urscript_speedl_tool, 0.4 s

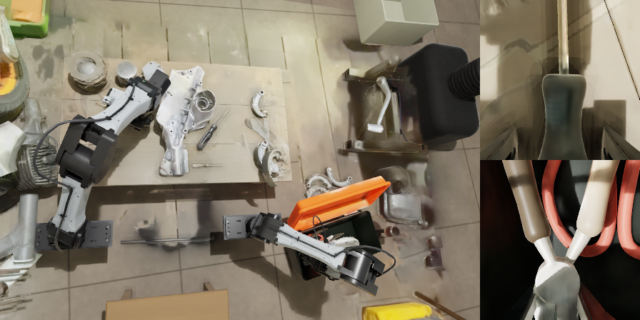R 586 1231 -93, 11 94 33, 26 29 -92, 26. L -120 1017 347, -30 95 8, 31 2 95, 58. Camera 1278, 24 95 20, 97 -24 0

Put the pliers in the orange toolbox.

speedl(in_tool([-0.003, 0.005, 0.014, -0.01, 0.01, 0.00]), a=5) # right
rq_move(151) # right
speedl(in_tool([0.000, 0.000, -0.001, 0.00, 0.00, 0.00]), a=5) # left
rq_move(108) # left
